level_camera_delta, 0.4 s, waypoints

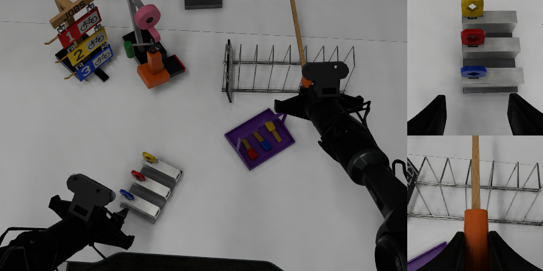R 213 788 441, -4 66 75, 100 0 5, 20. L -177 831 211, 28 79 54, 89 0 -46, 51. Camera 954, 0 92 40, 100 0 0

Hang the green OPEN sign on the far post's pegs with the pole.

R590517498508506499480 L500500500500500500499
